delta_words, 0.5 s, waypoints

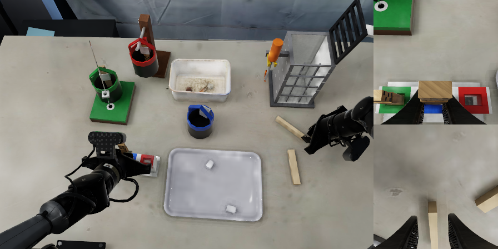R 323 806 360, -25 94 22, -68 0 -74, 28. L -180 756 287, 7 77 63, 99 1 -13, 17. Camera 850, -2 90 44, 100 3 0

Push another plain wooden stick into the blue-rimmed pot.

R left 9 down 28 away 9 tipaway 1 open 1 L right 1 down 12 tipaway 0 close 17
